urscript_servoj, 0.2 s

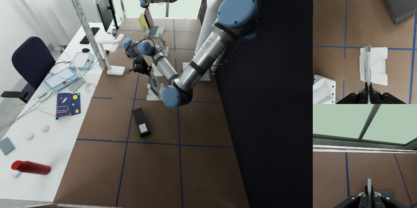R joints 92 -59 48 -105 110 80, 572 -991 207, -41 -34 -84, -91 18 37, 8. L joints -55 -127 -100 -50 -141 -121, 469 293 221, -40 -1 -92, 92 3 -40, 6. Camera 375 1096 1008, 2 -55 -84, -100 -3 0
servoj([1.6103, -1.0342, 0.8369, -1.8308, 1.9194, 1.3939]) # right
rq_move(230) # right
servoj([-0.9580, -2.2199, -1.7455, -0.8719, -2.4647, -2.1144]) # left
rq_move(239) # left

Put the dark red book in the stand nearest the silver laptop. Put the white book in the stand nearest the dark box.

rq_move(255) # right
servoj([-0.9329, -2.1997, -1.7196, -0.9161, -2.4748, -2.1280]) # left
rq_move(254) # left
